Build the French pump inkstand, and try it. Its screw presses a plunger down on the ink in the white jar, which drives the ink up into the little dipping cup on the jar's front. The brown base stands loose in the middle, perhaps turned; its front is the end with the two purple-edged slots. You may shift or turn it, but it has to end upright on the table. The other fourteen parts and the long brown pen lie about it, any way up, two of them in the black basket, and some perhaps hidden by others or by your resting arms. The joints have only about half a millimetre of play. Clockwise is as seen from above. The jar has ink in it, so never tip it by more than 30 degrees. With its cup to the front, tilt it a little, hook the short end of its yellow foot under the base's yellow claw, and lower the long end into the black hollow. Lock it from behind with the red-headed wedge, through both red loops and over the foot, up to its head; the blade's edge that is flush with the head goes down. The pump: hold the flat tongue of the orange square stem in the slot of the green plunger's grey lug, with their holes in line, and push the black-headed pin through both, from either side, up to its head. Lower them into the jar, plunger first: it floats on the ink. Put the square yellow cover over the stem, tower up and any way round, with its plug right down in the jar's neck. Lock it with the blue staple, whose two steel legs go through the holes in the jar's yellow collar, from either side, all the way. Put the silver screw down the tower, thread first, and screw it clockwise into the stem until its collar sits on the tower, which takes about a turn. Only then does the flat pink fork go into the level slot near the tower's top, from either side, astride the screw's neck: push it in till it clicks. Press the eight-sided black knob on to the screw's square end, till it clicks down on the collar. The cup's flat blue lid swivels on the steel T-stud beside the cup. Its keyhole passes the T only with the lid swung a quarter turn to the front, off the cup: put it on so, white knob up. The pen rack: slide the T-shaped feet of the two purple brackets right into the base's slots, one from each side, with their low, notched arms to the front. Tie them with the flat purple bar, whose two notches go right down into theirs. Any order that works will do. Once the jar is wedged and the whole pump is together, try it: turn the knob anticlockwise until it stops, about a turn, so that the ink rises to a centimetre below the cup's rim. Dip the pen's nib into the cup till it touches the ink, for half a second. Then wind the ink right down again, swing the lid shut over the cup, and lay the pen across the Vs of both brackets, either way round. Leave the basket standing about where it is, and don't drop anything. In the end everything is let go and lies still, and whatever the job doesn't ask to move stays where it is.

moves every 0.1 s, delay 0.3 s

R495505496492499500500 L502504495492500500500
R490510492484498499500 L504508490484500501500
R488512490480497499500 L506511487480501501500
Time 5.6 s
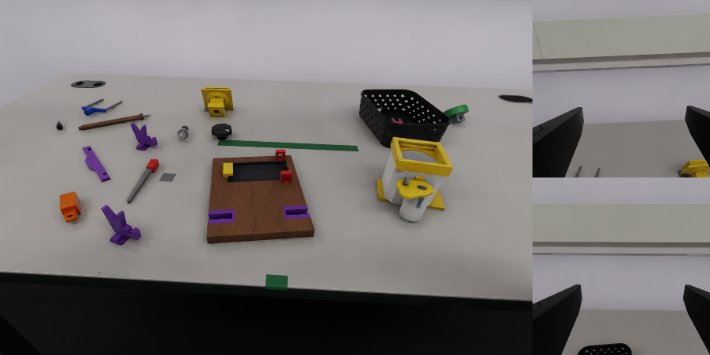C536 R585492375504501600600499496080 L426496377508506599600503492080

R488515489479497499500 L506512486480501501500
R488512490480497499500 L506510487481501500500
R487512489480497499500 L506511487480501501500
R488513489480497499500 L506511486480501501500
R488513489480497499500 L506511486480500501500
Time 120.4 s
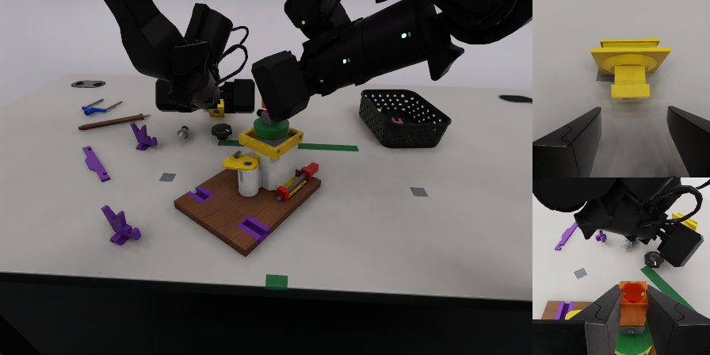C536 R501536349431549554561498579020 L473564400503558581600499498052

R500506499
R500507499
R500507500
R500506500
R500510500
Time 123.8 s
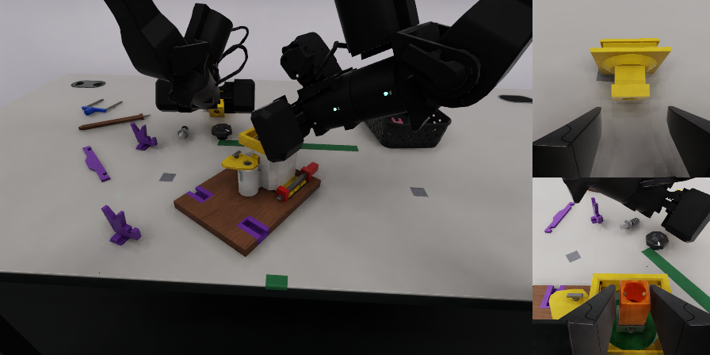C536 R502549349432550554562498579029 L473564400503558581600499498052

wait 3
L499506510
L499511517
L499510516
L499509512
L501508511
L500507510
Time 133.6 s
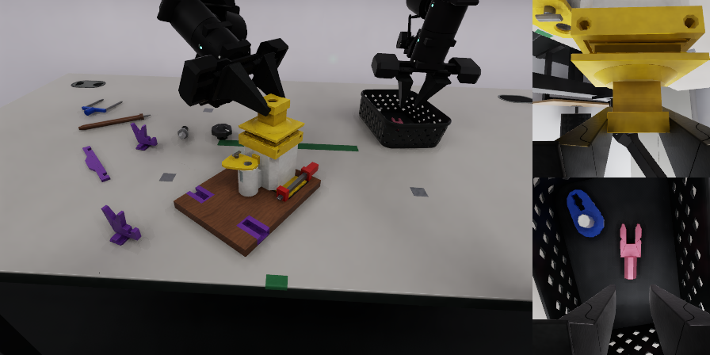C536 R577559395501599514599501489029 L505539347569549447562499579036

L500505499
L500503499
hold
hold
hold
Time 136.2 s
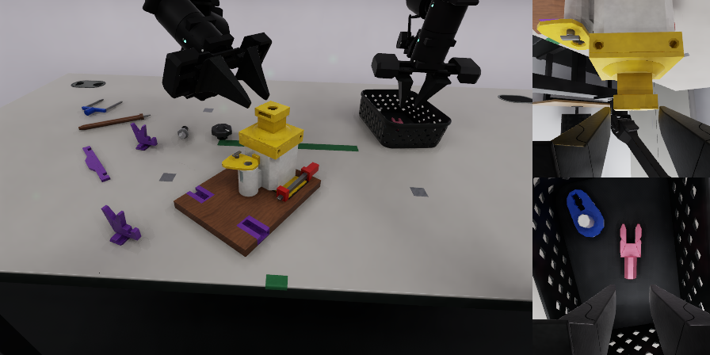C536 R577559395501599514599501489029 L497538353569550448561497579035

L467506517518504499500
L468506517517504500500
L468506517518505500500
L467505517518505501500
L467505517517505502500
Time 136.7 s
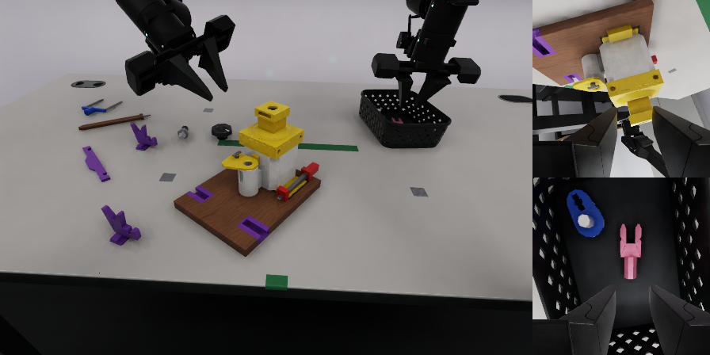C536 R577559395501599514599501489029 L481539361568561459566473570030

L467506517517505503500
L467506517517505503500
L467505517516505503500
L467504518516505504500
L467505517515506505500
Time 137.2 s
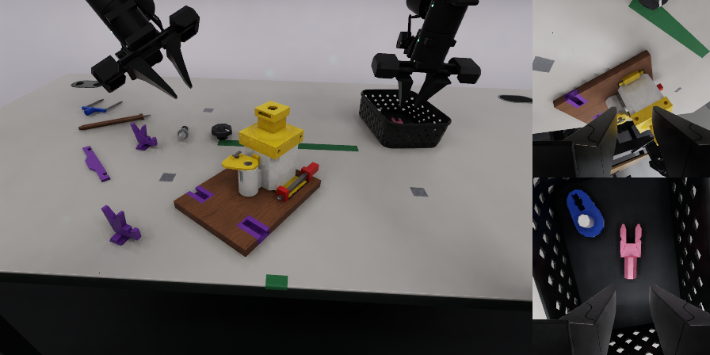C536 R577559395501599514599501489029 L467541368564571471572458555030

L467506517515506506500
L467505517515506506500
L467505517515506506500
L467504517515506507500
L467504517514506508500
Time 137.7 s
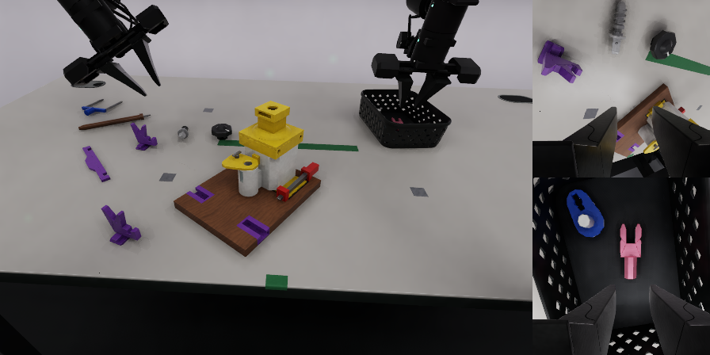C536 R577559395501599514599501489029 L449545377557581488580449533030

L467505517513505509500
L467504518512506509500
L467504517512506509500
L466504517512506510500
L466505517511506511500
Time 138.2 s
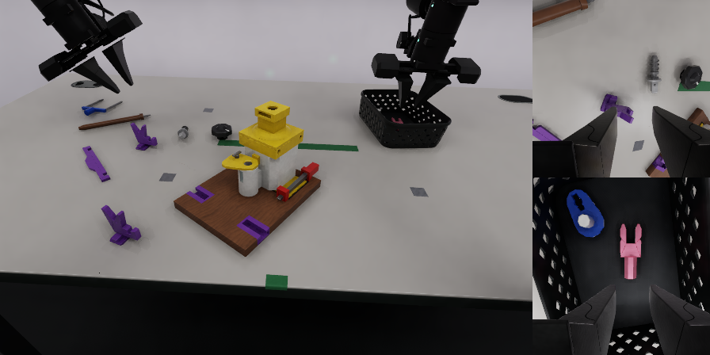C536 R577559395501599514599501489029 L433547385546589503588454512030

L466504517510506511500
L466505518510505511500
L467505517509505511500
L466504518509506513500
L467504517507506513500
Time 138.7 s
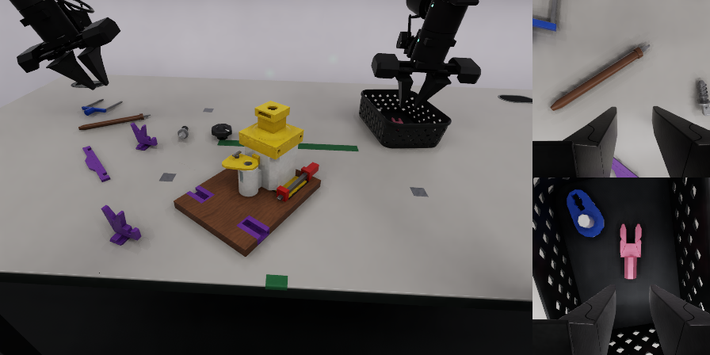C536 R577559395501599514599501489029 L416550393532593516595469494030

L480502510504503508500
L483503509504502507500
L483504510504503507500
L481504511504503508500
L487502507503502505500
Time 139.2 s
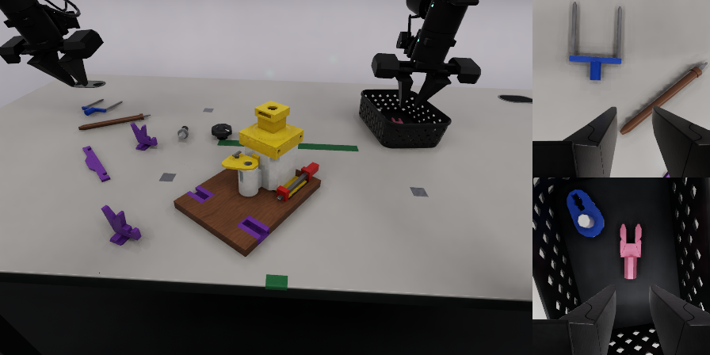C536 R577559395501599514599501489029 L402553401517595526598487483030

L494506506501501503500
L497508505
L497509505
L497507504501500501500
L498505504
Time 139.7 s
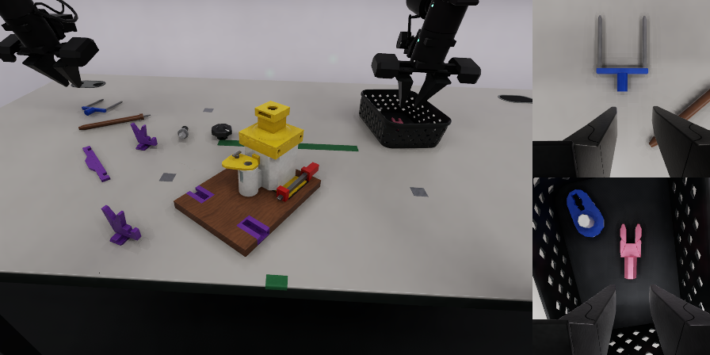C536 R577559395501599514599501489029 L396555404510595530598496479030

L498506503
L498505503500501501500
L498505503
L499504503
L500502502
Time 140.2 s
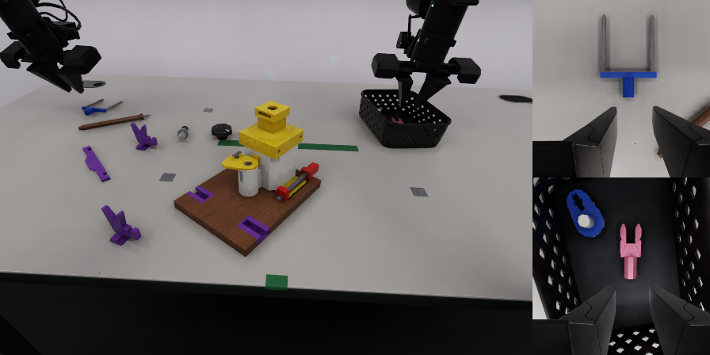C536 R577559395501599514599501489029 L395559406509595530598497479030

hold
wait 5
L500511503
L501518507
L501519506
L502515505
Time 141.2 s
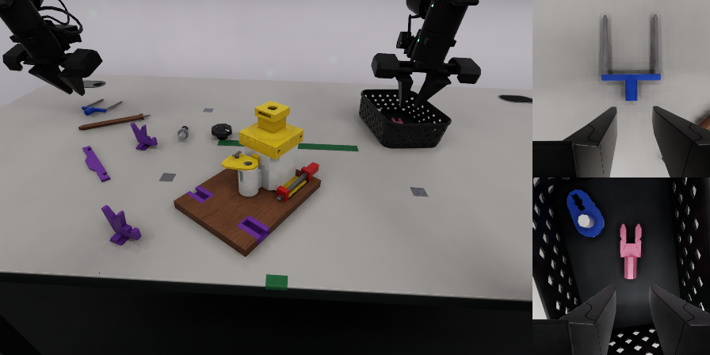C536 R577559395501599514599501489029 L395561407509595530598498478030

L501511505
L501510505
L500509504
L500506503
L500504503
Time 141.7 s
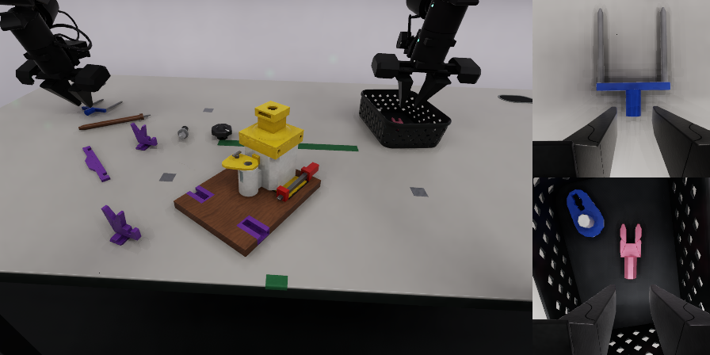C536 R577559395501599514599501489029 L395569409509595530597498478030

L501505502
L500505502
L501506502
L500505502
L501502502
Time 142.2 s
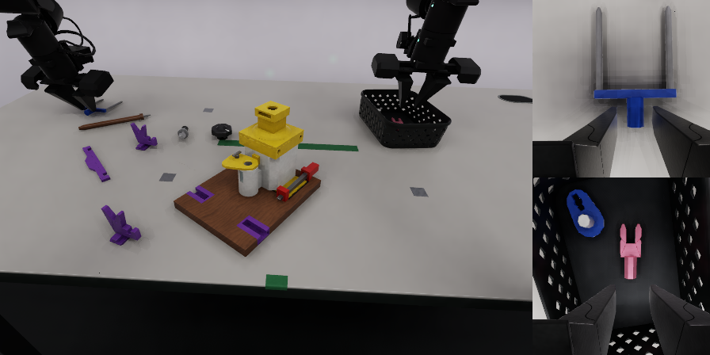C536 R577559395501599514599501489029 L395572411509595530597498478030

hold
L500500500500500500476
L499500500500500500476
L500500500500500500487
L500500500500500500494
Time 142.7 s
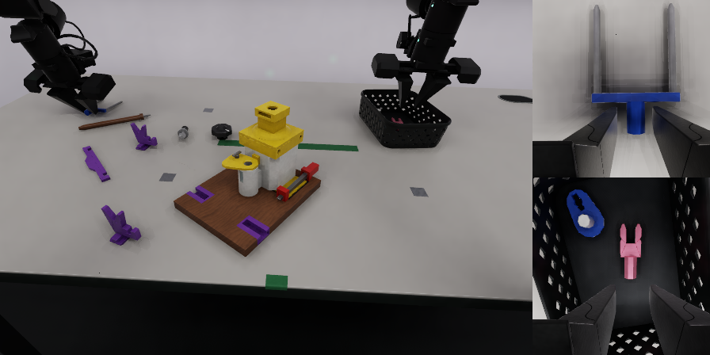C536 R577559395501599514599501489029 L396573411509595530597498478024

L500500500500500500494
L500500500500500500494
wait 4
L501485499
L502471498
L511473495501507500490
L520483490501514500490
L528492485500520500490
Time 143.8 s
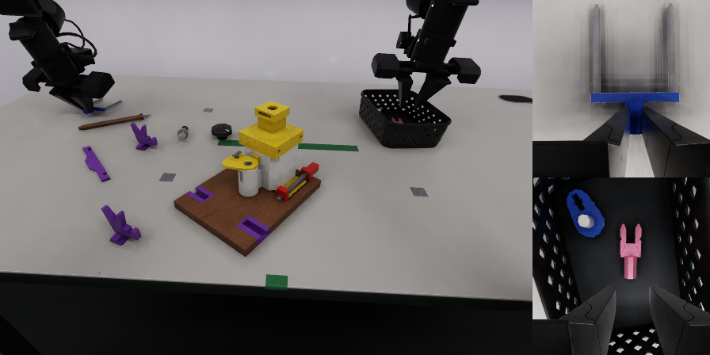C536 R577559395501599514599501489029 L396570411509595530598498478013

L531494485500521500490
L530494485500520500490
L530495484500520500490
L530494484500521500490
L531494484500521500490
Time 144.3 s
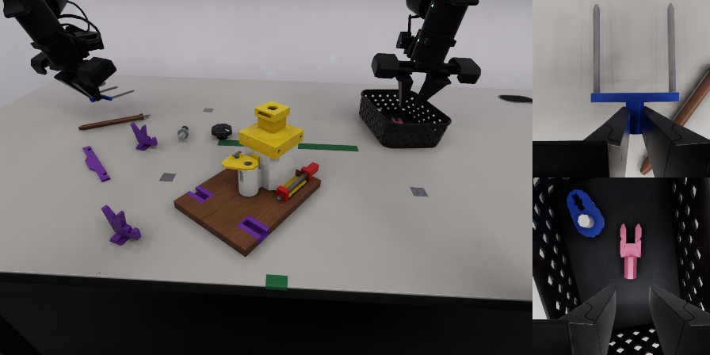C536 R577559395501599514599501489029 L406563405517595527588498453013

L531494484500521500490
L530495484500520500490
L530495484500520499490
L530494484500521500490
L531494484500521500490
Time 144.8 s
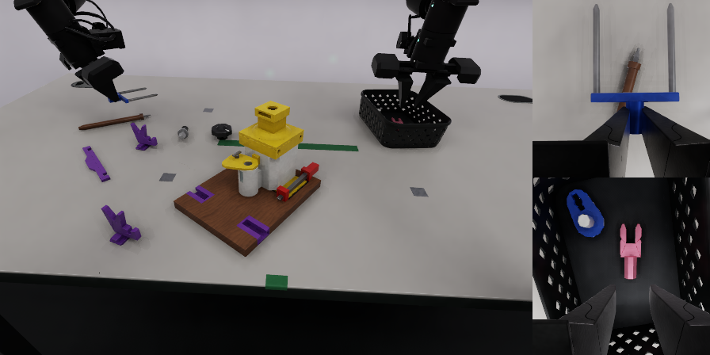C536 R577559395501599514599501489029 L419560398525595520569497428013

L530494483500521500490
L530494484500521499490
L530494484500520499490
L530494484500520500490
L531494483501521500490
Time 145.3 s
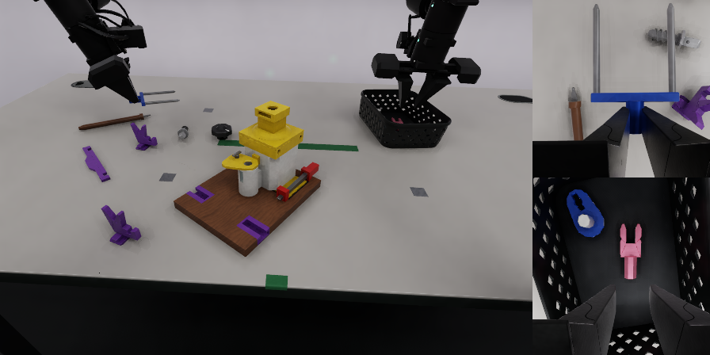C536 R577559395501599514599501489029 L434557389533594508535496407013

L530494484501521500490
L530494484500521499490
L530493484500520499490
L530494484500521500490
L529495483500520500490
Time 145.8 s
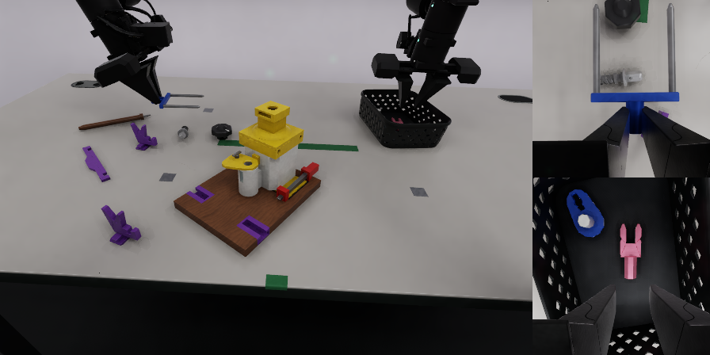C536 R577559395501599514599501489029 L448554381535594497500497400013

L530494484501521500490
L529494484500521500490
L528494485500520499490
L517496490500512500490
L515498492500510500490
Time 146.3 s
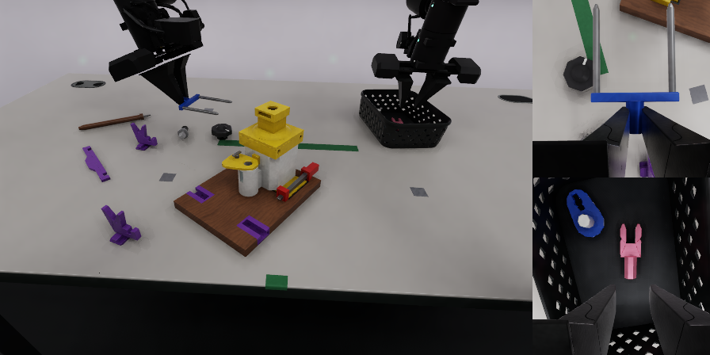C536 R577559395501599514599501489029 L462550374533593485465497406013

L515498492501511500490
L517497491500512500490
L511499494500508500490
L506503496500504500490
L503507497
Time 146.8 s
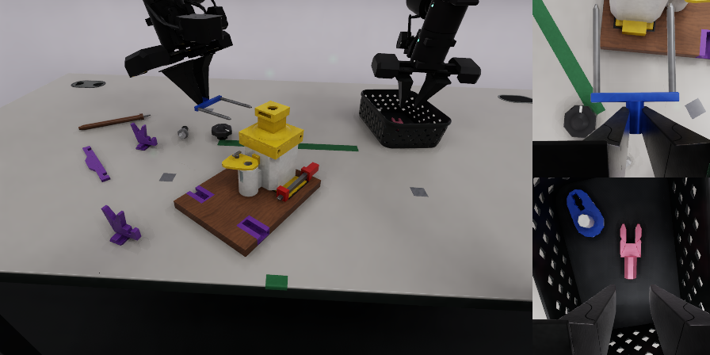C536 R577559395501599514599501489029 L471548369529593478444498417013

L503508498
L503507499500501500490
L503506499
L503505499
L503505499500501499490
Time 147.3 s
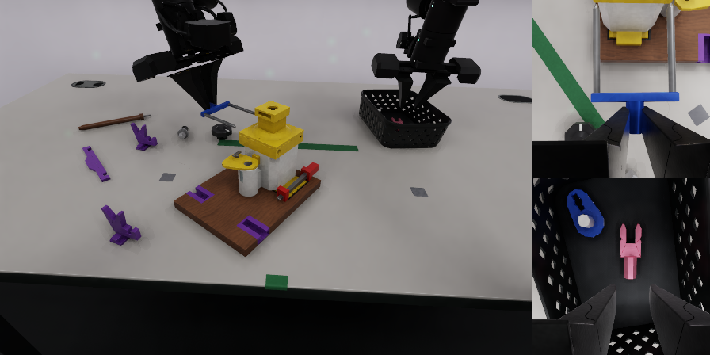C536 R577559395501599514599501489029 L474550367527593476439498421013

L502505498
L501503498
hold
hold
hold
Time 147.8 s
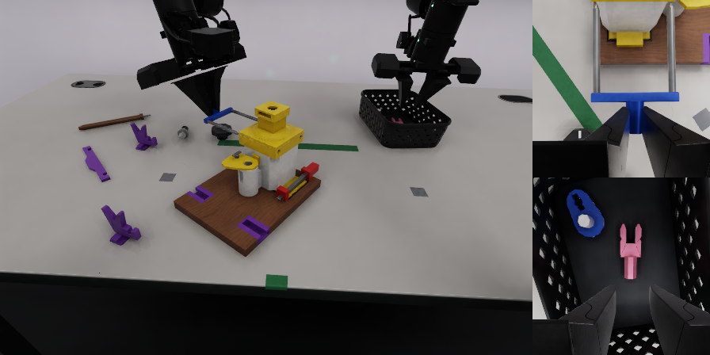C536 R577559395501599514599501489029 L475553367528593476438498422013

hold
L502500499
L504500498500501500490
L505500496
L505500496
L505500497
L505500497
L507500495
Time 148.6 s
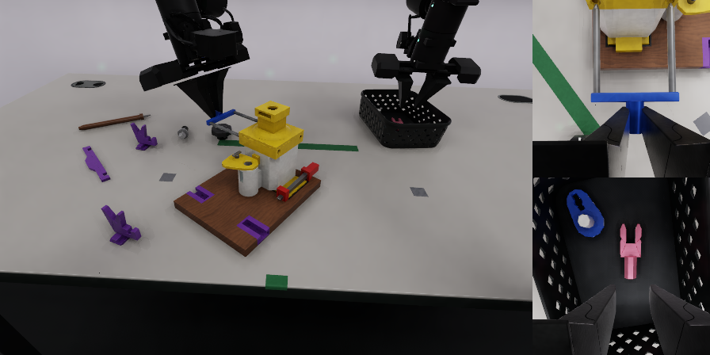C536 R577559395501599514599501489029 L477553365527593475437498422013

L510500492
L512500491
L512500491
L511500491
L511500491
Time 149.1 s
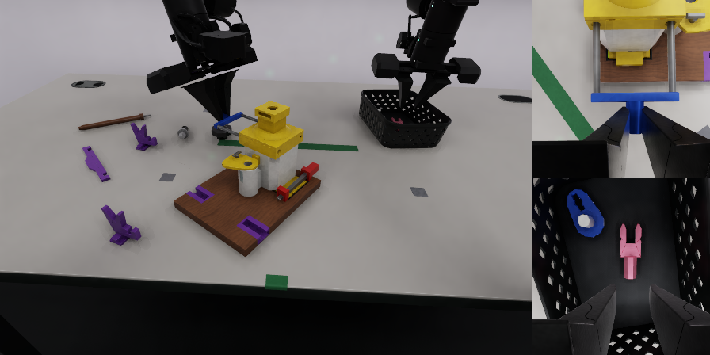C536 R577559395501599514599501489029 L480553362528593475437498422013

L512500491
L510500492
L507500494
L506500495
L505500496
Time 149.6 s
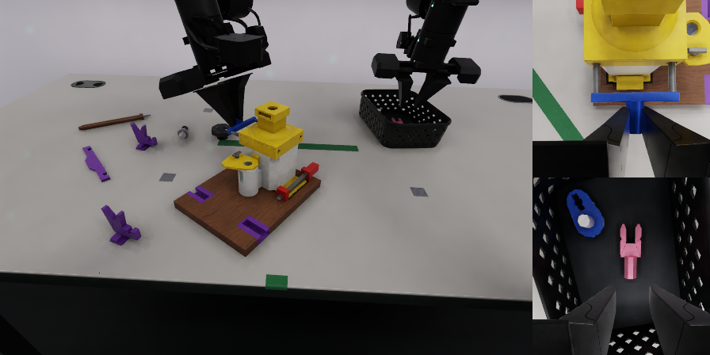C536 R577559395501599514599501489029 L486553358527593476437498422013

L505500496
L505500496
L503500497
L503500498
L504500497
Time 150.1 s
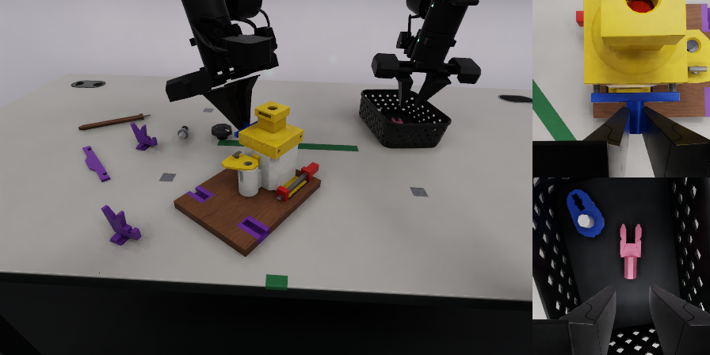C536 R577559395501599514599501489029 L489553356527593476437498422013

L503500498
hold
hold
hold
hold
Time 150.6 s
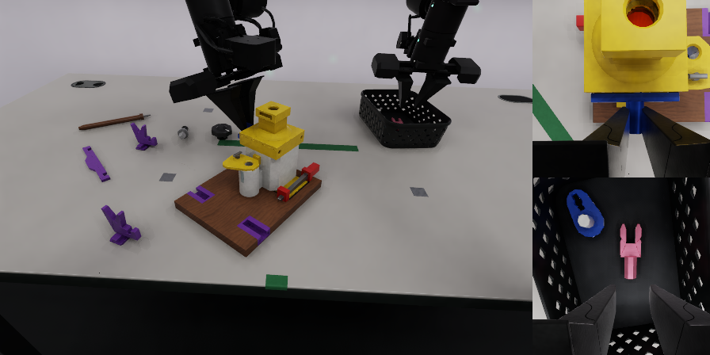C536 R577559395501599514599501489029 L490553355527593476437498422013

L501500499500500499514
L500500500500500499508
L500500500500500500506
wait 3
L501500499
L503500498
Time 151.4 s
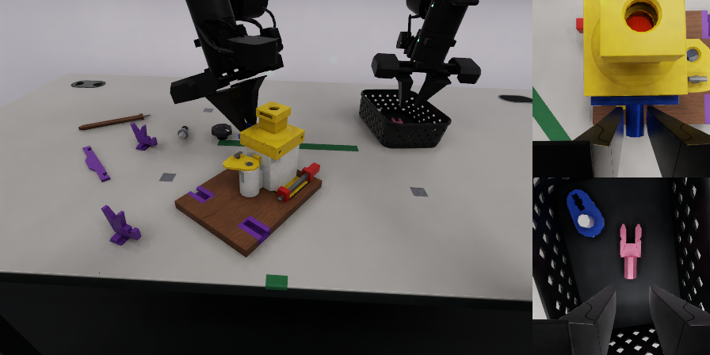C536 R577559395501599514599501489029 L491553354527593476437498422021

L502500498
L500500500
hold
hold
hold
hold
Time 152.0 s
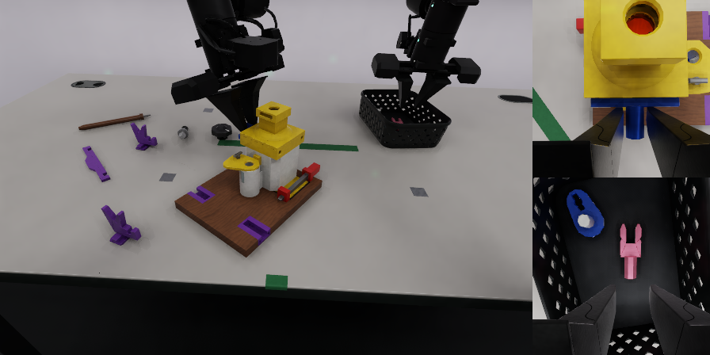C536 R577559395501599514599501489029 L491553354527593476437498422021

L496488502
L491477506
L483483508507503501500
L479496508515506503500
L477505508519507504500
L476507509519507504500
L476507508519507503500
L475507508519507504500
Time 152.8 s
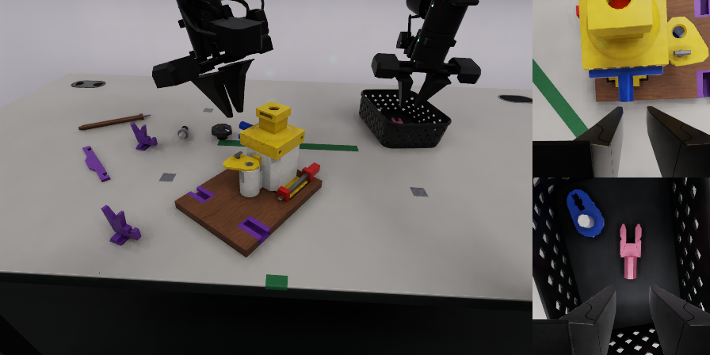C536 R577559395501599514599501489029 L484548357525596486433506426021

L475506510520507504500
L475507509519507504500
L476506509519507504500
L476505509519506504500
L476506508519506504500
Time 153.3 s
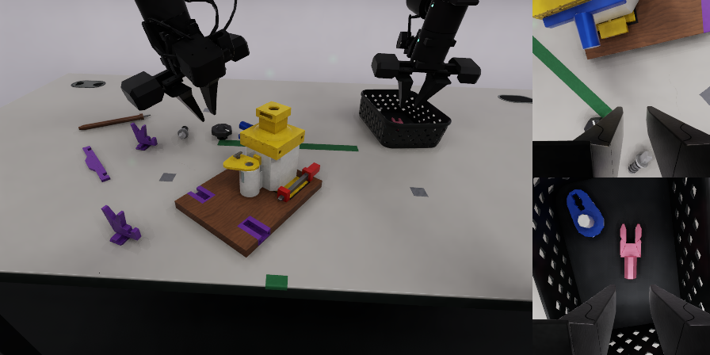C536 R577559395501599514599501489029 L472551361520597515423525441021

L475507508519507504500
L475506509520507504500
L475506508519507504500
L484503504511504503500
L488504505511504503500
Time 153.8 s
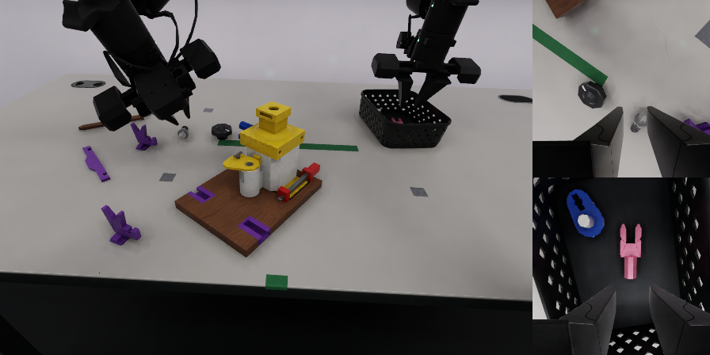C536 R577559395501599514599501489029 L460554366519588543416537461021

L489505507513505502500
L489505507512505502500
L494506505506502502500
L498507505
L498507506
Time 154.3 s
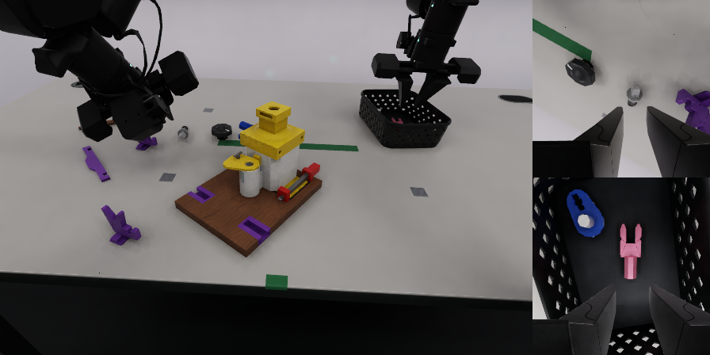C536 R577559395501599514599501489029 L453557369520576561411541479021

L499506505
L499504505
L499504504501501500500
L499504504
L499505504
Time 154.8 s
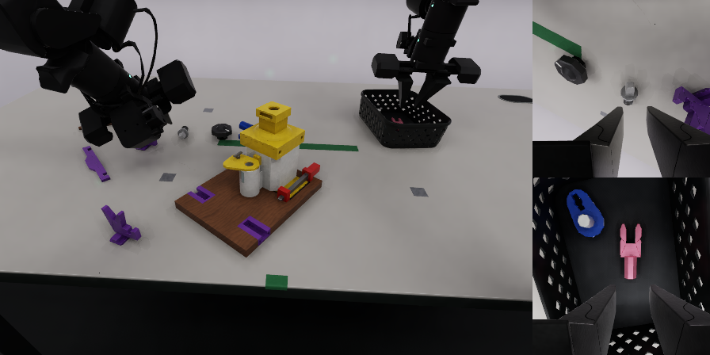C536 R577559395501599514599501489029 L452560372520575563411541481021

L499503503
hold
hold
hold
hold
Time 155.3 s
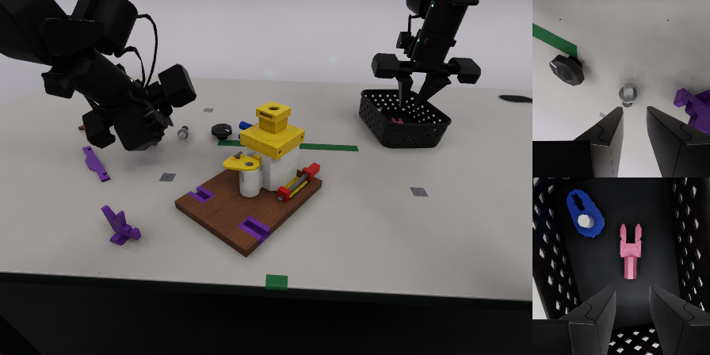C536 R577559395501599514599501489029 L451561374521574564411541482021

hold
L503508507
L505514513
L505513513
L504511510
L504509508
L503508507
L502507506
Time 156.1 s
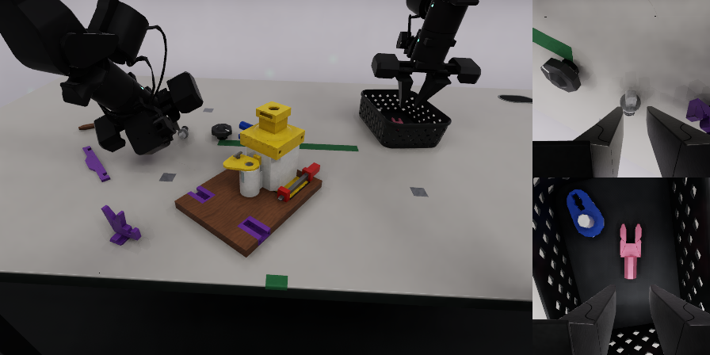C536 R577559395501599514599501489029 L453566377521574564411541482021

L501505504
L501503504
L501504504
L501505504
L501504504
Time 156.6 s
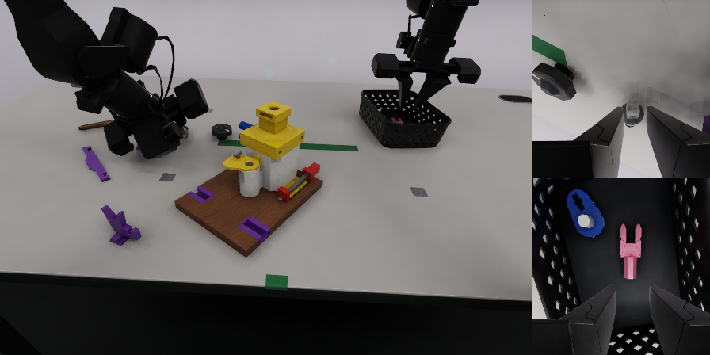C536 R577559395501599514599501489029 L454569380521574563410541482021

L501504503
L501502502
hold
L499500501501499500480
L499500500500499500480
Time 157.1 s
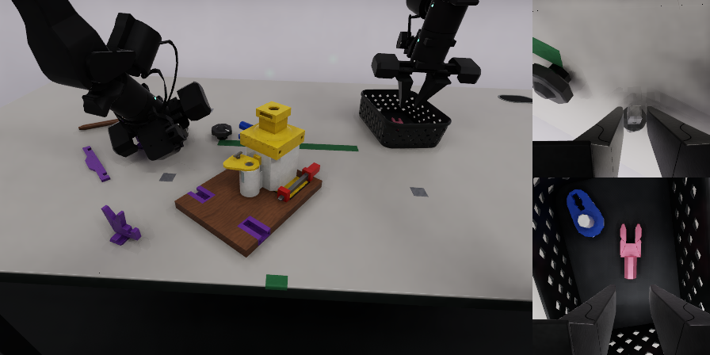C536 R577559395501599514599501489029 L455571382521574564411541482021

L500500499500500500490
L500500500500500500491
L500500499500500500491
hold
hold
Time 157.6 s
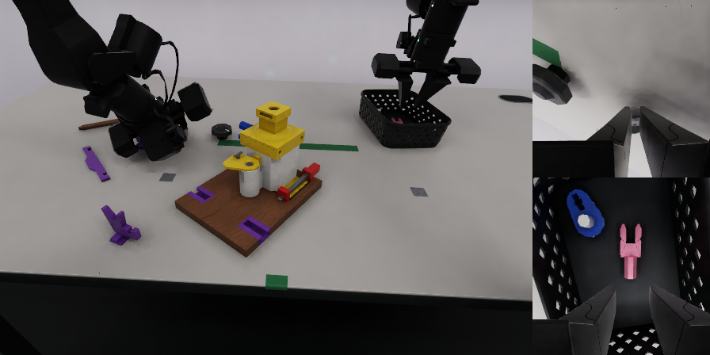C536 R577559395501599514599501489029 L455571382521574564411541482010

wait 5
L501486500
L501471499
L506470495496496496492
L511476492493492491492
L515482489490490488492
L517483488489489488491
L518484487488489487492
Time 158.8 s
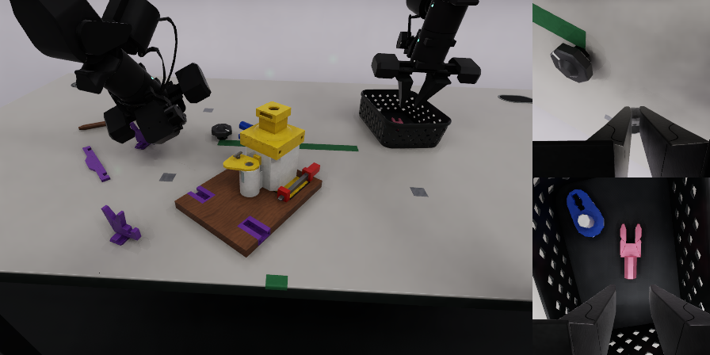C536 R577559395501599514599501489029 L456562381521575562413543477010

L518484487488488487492
L518484487489488487492
L518483487489489487492
L518483486489489487491
L517484487488489487491
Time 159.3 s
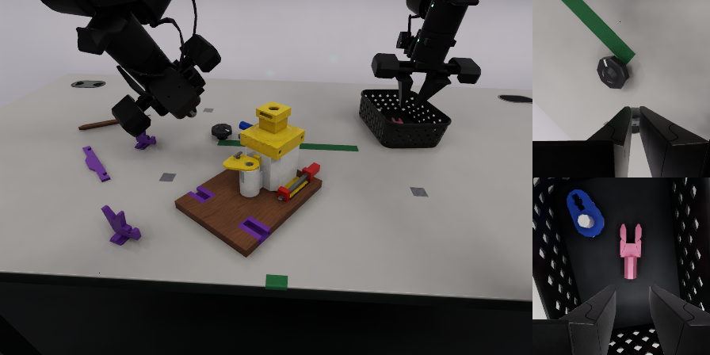C536 R577559395501599514599501489029 L464555374525582552430552451010

L518484487488489487492
L518484486488489487492
L518483486489488487492
L518483486488488487492
L518483487488489487492
